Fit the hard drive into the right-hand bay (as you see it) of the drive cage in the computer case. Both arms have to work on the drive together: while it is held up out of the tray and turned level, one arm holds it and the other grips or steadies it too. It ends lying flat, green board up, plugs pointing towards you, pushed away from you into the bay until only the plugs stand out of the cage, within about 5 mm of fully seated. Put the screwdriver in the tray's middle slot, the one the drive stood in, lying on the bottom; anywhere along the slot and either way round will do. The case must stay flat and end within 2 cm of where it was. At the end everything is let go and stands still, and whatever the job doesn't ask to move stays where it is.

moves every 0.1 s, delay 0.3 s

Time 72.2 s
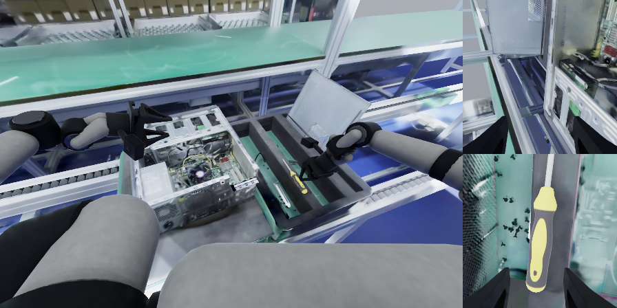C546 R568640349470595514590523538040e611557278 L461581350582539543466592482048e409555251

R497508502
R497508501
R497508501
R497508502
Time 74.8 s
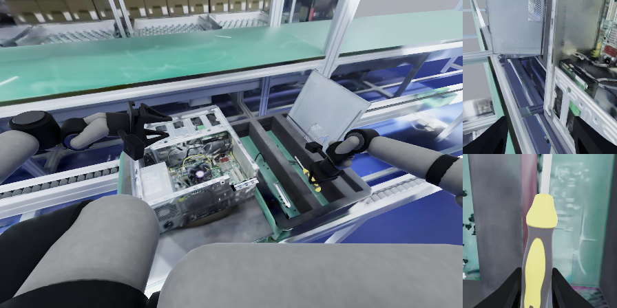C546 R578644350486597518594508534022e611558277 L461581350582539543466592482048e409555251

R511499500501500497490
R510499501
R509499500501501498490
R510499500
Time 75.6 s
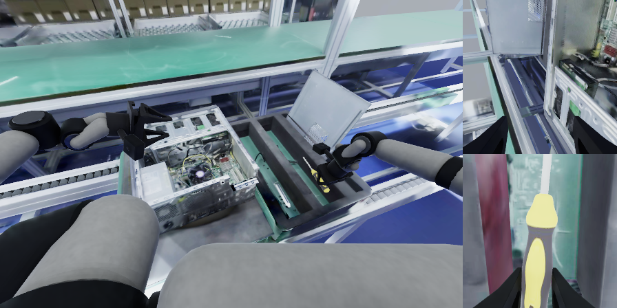C546 R586645350492598520595501532022e613557275 L461581350582539543466592482048e409555251

R502498501
R502498501
R501498501
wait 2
R501506500500499499490
R501514500
R499525500
R494533498
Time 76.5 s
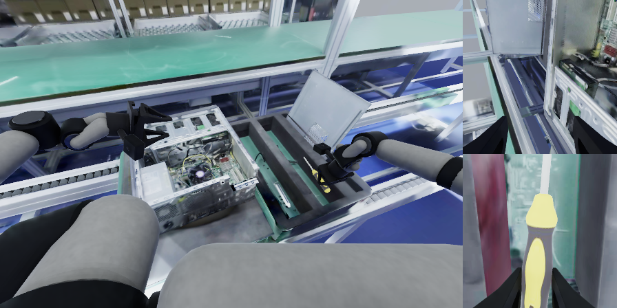C546 R587645350492598521595501533022e613558275 L461581350582539543466592482048e409555251

R493534497
R494529498499499500490
R494519500
R493515500
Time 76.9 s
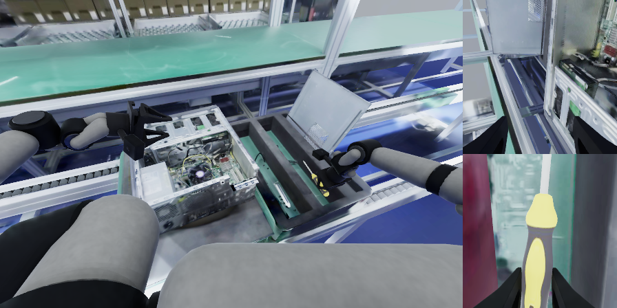C546 R589655350494598521594499533022e611562276 L461581350582539543466592482048e409555251

R494515500
R496514500
R495512499
R495509500
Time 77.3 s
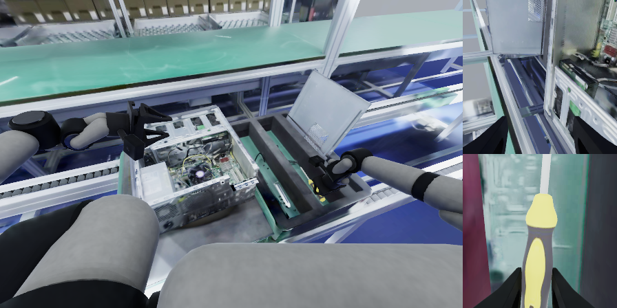C546 R588664350494598521594498533022e608567277 L461581350582539543466592482048e409555251

R496507500
R496507500
R496508500e496509499
R495508500e496510498
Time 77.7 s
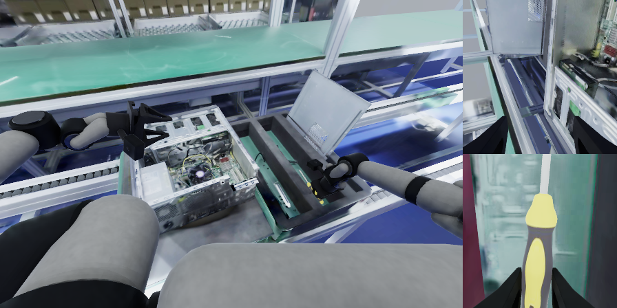C546 R588667350494598520594499533022e606569278 L461581350582539543466592482048e409555251

R495505499500500501514
R494502499499500501506
R497500501500500501505
R496499501
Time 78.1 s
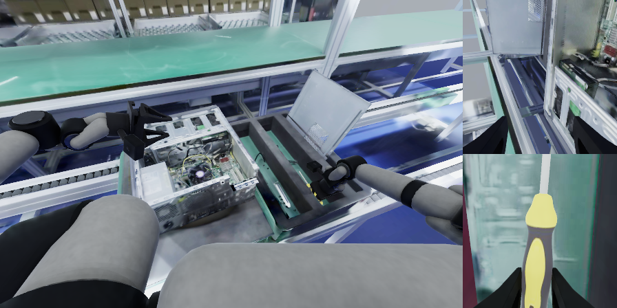C546 R588670350494598521594498533022e605571277 L461581350582539543466592482048e409555251

R496499501
R497499500
R498499500
hold
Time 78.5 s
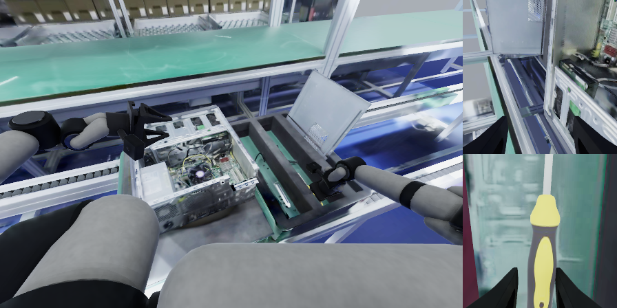C546 R588671350494598521594499534028e605572277 L461581350582539543466592482048e409555251

hold
hold
hold
R499495500
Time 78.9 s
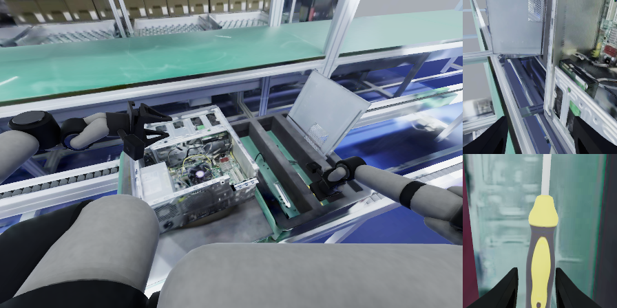C546 R588671350494598521594499534028e605572277 L461581350582539543466592482048e409555251

R500490500
R499480501
R502474500
R507465501
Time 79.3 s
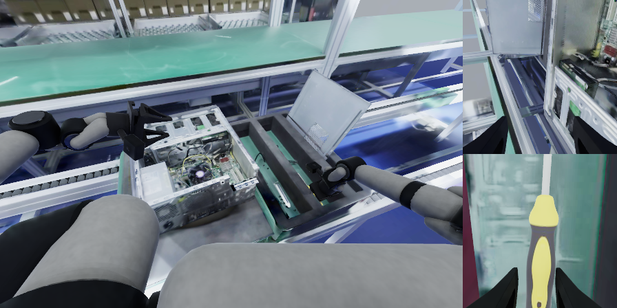C546 R587670350493598521594499534028e605571277 L461581350582539543466592482048e409555251

R508460501
R508452501
R508447501503500499500
R510444499506500500500e522470482
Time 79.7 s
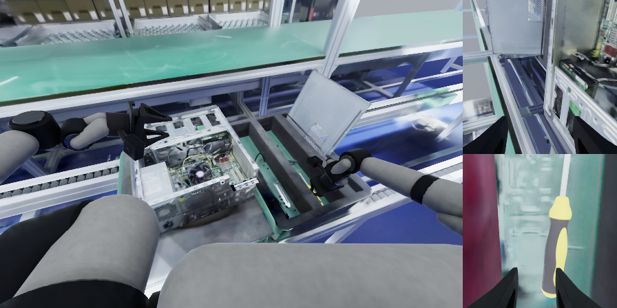C546 R585660349491598520594501534028e609567276 L461581350582539543466592482048e409555251

R512445496508501501500e523466477
R513448490509501501500
R512451487509501502500
R511470492506501500500
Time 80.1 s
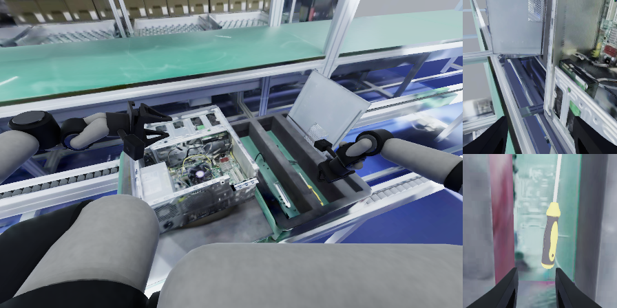C546 R585638351489596527594501534028e616556271 L461581350582539543466592482048e409555251

R511490497
R503499499
R502500499
R502500499
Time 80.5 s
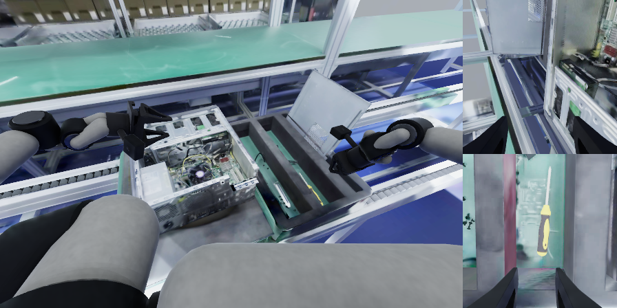C546 R588623347487592536594500534028e622542263 L461581350582539543466592482048e409555251

R502500499
hold
hold
hold
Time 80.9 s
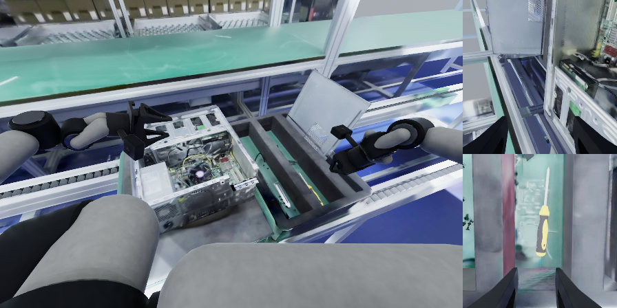C546 R588623347487592536594500534028e622542263 L461581350582539543466592482048e409555251

hold
hold
hold
hold
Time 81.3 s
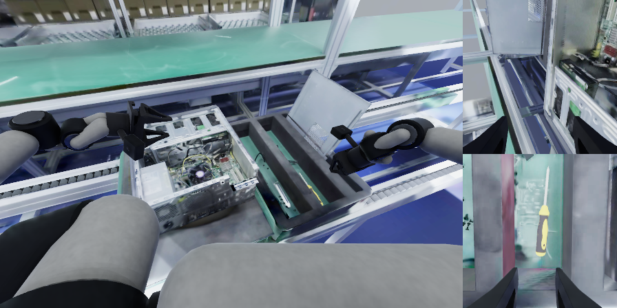C546 R588623347487592536594500534028e622542263 L461581350582539543466592482048e409555251

hold
hold
hold
hold
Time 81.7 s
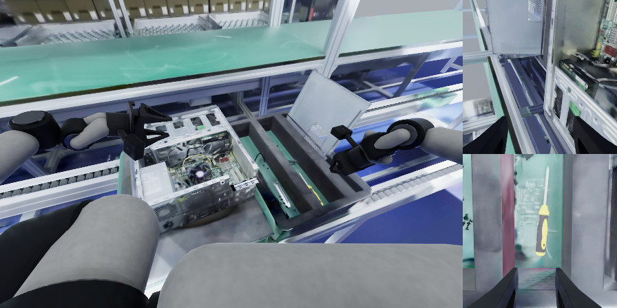C546 R588623347487592536594500534028e622542263 L461581350582539543466592482048e409555251

done
